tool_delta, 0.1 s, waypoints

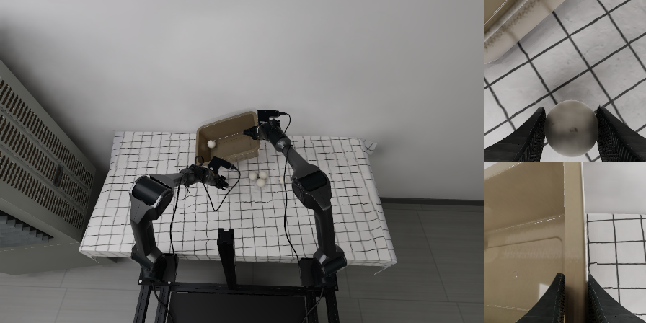R 70 889 723, -15 82 55, 99 13 7, 13. L -98 1010 559, 23 90 37, 88 -2 -48, 38. Camera 1053, 1 84 55, 100 -1 0

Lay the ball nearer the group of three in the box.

R500500500500500501487 L537467432501495489494
